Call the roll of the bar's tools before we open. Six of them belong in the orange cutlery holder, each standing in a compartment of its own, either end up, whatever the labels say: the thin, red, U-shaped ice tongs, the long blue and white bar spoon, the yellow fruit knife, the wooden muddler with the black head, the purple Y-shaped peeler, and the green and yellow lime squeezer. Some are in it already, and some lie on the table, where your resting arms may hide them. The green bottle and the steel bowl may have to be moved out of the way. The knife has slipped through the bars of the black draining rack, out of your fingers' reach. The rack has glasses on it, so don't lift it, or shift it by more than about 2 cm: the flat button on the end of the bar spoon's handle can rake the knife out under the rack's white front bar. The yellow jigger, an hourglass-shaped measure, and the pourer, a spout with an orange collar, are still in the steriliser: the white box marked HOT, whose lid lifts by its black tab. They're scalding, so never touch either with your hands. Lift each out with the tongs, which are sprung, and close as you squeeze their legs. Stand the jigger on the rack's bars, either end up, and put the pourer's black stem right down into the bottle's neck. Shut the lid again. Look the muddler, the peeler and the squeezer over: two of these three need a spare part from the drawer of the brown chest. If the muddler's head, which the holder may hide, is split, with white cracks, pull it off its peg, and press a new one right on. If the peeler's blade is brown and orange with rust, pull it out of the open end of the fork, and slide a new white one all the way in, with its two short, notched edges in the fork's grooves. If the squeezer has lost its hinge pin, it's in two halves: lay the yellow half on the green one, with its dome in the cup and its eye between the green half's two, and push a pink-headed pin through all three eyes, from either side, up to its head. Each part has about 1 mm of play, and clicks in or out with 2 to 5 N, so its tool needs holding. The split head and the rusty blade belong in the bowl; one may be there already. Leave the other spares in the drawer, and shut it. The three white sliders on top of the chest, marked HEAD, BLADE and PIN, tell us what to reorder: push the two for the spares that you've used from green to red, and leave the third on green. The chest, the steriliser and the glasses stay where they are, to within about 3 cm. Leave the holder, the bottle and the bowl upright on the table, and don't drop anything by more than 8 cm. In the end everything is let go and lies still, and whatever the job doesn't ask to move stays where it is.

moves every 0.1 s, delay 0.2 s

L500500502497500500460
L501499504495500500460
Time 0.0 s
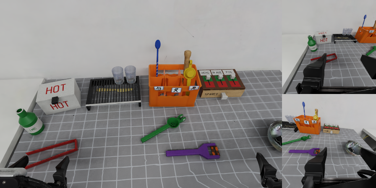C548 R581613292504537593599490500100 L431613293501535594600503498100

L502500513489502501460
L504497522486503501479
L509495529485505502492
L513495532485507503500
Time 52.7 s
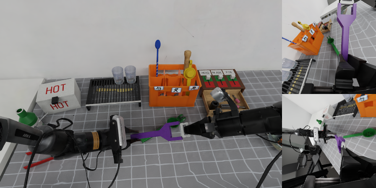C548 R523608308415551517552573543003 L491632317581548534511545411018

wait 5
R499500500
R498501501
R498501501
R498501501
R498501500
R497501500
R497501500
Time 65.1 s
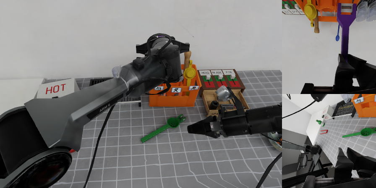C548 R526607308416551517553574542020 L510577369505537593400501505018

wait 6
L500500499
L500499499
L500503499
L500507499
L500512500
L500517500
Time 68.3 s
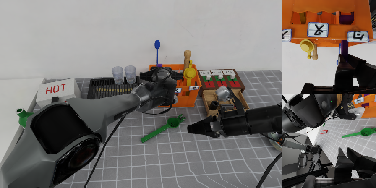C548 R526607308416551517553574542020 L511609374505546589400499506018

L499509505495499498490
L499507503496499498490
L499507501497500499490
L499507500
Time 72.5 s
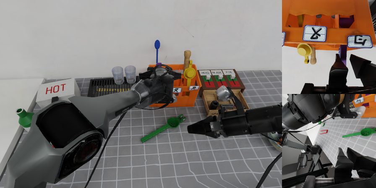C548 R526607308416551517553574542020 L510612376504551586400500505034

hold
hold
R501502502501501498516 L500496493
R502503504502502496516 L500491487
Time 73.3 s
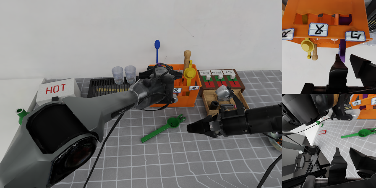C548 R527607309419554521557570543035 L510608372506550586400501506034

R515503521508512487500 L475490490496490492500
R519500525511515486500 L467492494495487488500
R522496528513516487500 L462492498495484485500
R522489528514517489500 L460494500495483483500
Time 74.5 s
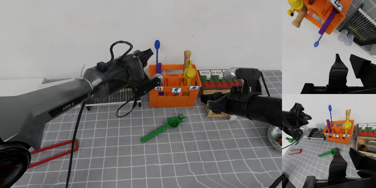C548 R542599331458555572591530529036 L485594366496557582417544466034

R515499545515519492500 L467498491497483482500
R510503548516517492500 L468498490497483482500
R507504549515516491500 L468499490497483482500
R506502534510512494500 L478501492497488487500
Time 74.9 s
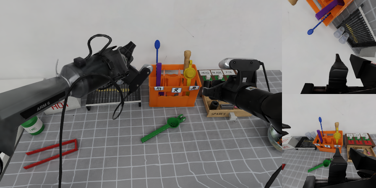C548 R546597344479547585597517515036 L474591364493559580434558451034

R500503530511510495500 L478501492498488487500
R494506531513509495500 L477500490498487486500
R485509532517509494500 L473499489498484483500
R478509531520507494500 L473499488498484482500
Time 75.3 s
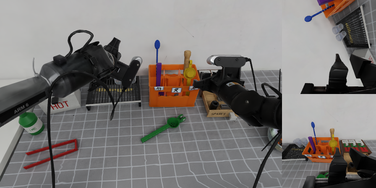C548 R547600356493539592600508504036 L466590361491561578451566443034

R480505522518504495500 L473499487498483481500
R484502514515502497500 L473500486498483481500
R491498507510501499500 L474500486499483481500
R496496504507501500500 L475500485499483481500
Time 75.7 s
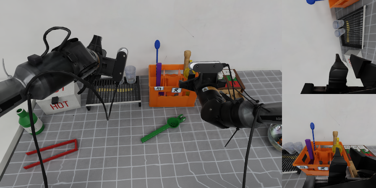C548 R541605365501524597600501499036 L458587358489563577475573436034

R499495502504501500500 L477501485499483481500
R499496501503501500500 L478501485500484481500
R499497501503501500500 L478501484500484481500
R500498501 L479501484500484481500
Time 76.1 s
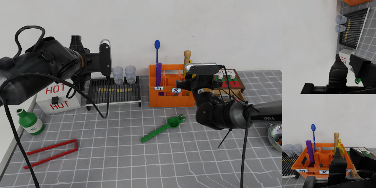C548 R540605367502519598600500498036 L449586353488565575502576435034

R501498501 L481499484501484480500
L483500484501484480500
L483500484501484480500
L484500485501484480500
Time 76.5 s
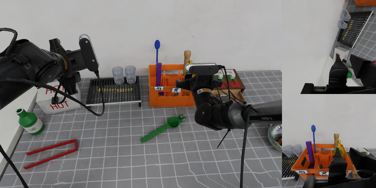C548 R540604367503517598600500497036 L442585348487567573528574438034

L485500485501484480500
L485501484502484481500
L486501483502484481500
L486502483502484481500
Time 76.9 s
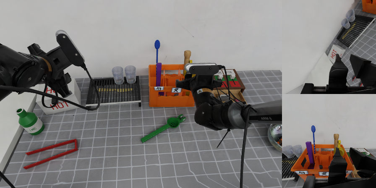C548 R540604367503517599600500497036 L436584343488568573552567447034

L487501484502484480500
L488501484502484480500
L489501484503484480500
L490502483503484480500
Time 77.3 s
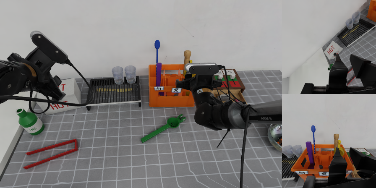C548 R540604367503517599600500497036 L431583337487568572573556460034

L490502483503484480500
L491502484503484480500
L491502485504484480500
L492502485504484481500
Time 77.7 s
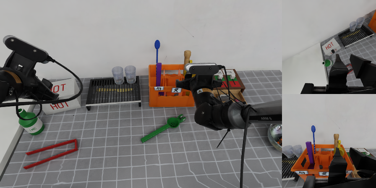C548 R540604367503517599600500497036 L426583331488568573588541476034

L493502485504485481500
L494501487504487483500
L496501490503489486500
R501500500 L498501493503491488500
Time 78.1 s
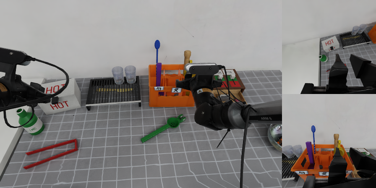C548 R540604367503517599600500497036 L423583325488567573597524494034

L498502494503492489500
L498502493502492489500
L498502494502493490500
L499501495502494491500
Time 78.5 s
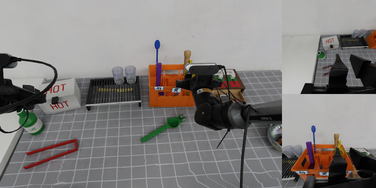C548 R540604367503517599600500497036 L422583322488566574599513505034

L499502495502494492500
L500502497501496494500
L500502499501497495500
L500502501500499497500
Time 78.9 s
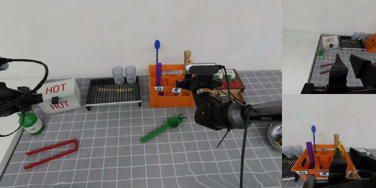C548 R540604367503516599600500497036 L421583320488566575599505511034

L501502501
L501502501
L501502501
L501502501
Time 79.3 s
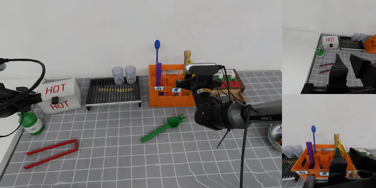C548 R540604367503516599600500497036 L421583320489566575599502513034

hold
hold
hold
hold
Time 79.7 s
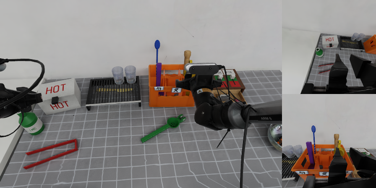C548 R540604367503516599600500497036 L421583320489566575599501513034

R500501506499500499500
R501502512499501499500
R501503521498502498500
R501504525498502498500
R502505525497502498500
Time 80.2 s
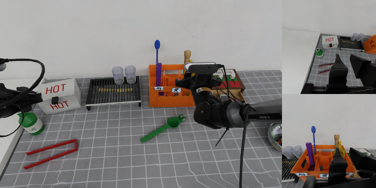C548 R539604369503516599600500497036 L421583320489565575599501513034

R503505519497502498500
R503505516497502499500
R502505514497501499500
R502504513
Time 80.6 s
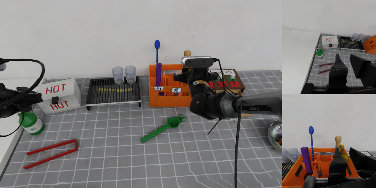C548 R539605376505517598600498496036 L421583320489565575599501513034

R502504512
R503504509
R503504509
R502503510
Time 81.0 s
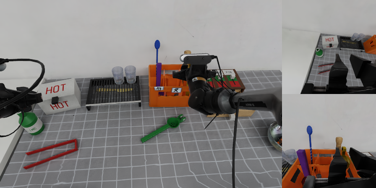C548 R539605379505518598600498495036 L421583320489565575599501513034

R501503509
R501502506
R501502504
R501502503
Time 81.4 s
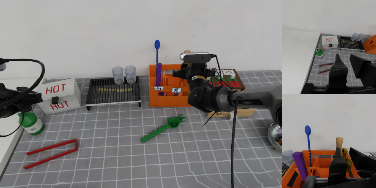C548 R540606381505518598600498495036 L421583320489565575599501513034

R502502503
R502502503
R501501502
hold
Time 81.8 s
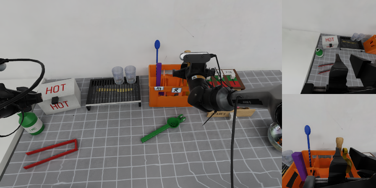C548 R540606382505519598600498495036 L421583320489565575599501513034

hold
hold
hold
R501500500500501500465
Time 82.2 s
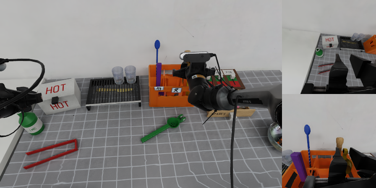C548 R540606382505519598600497495036 L421583320489565575599501513034

R501500500500501500465
R500500500500501500480
R500500500500500500492
R500501499500500500492
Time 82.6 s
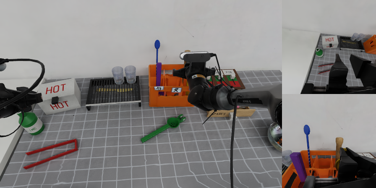C548 R540606382506519598600497495010 L421583320489565575599501513034

R500500499500500500492
R501494499501500500492
R501488499502500500492
R500475498504500500492
R499463497506500500492
R499450497509500500492 L505499503502500498507
R498443497510500500492 L510499505503501496507
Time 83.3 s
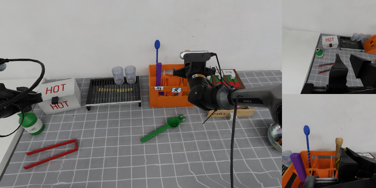C548 R540605382506519598600497494010 L421583320489565575599501513034

R498453497509500501492 L509499505503501497500
R498454497509500501492 L516498508505501494500
R497451496509500501492 L523497511507502490500
R497449496510500500492 L526496513507502489500
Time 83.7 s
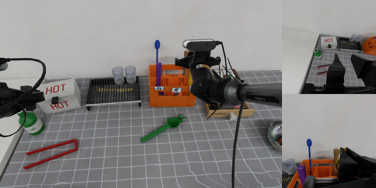C548 R541592382507512599600497494010 L423583321491564577599498512040

R499446495510499501492 L532494514508503486500
R500446495509499502492 L539494514509503483500
R500459496507499502492 L529495510507502487500
R499470497502497507492 L531495508507502485500
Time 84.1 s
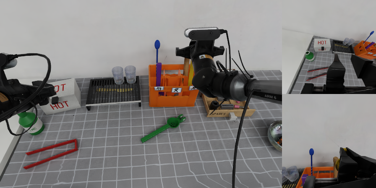C548 R540579382506504600600498494010 L432582326501558582599485509040

R499478497498495511492 L536493508507503483500
R499484498498495509492 L528495505505503487500
R500483497497494512492 L530494504505503486500
R500483496495493515492 L536493503505504483500
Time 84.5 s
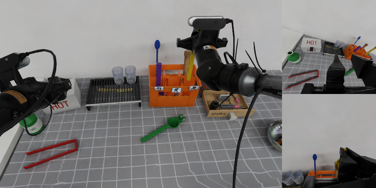C548 R539573381503504600600503497010 L443581329513551585595469505040

R497481494493491519492 L543492501506505479500
R496479492493490520492 L543492500505506478500
R494478489493489520492 L543491497504506478500
R493477487493488520492 L542491495504507478500
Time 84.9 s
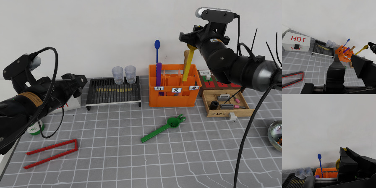C548 R539571380494512599598518503010 L455579329525542587587451499040

R491475482493488520492 L541491492502507477500
R489474478493487520492 L540491490501507477500
R487476475493487519492 L539490488500508478500
R487478473492487518492 L538490486500508478500
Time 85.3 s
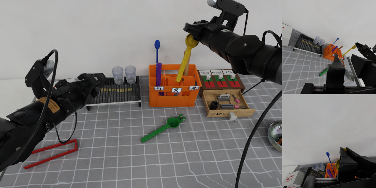C548 R536566377479520596591539512010 L469577328541532586572432491040

R488484471490487518492 L537491484499509478500
R488490469488487517492 L536491483499509479500
R488495468487487517492 L534490481498509479500
R487499467487487515492 L533490479497509480500
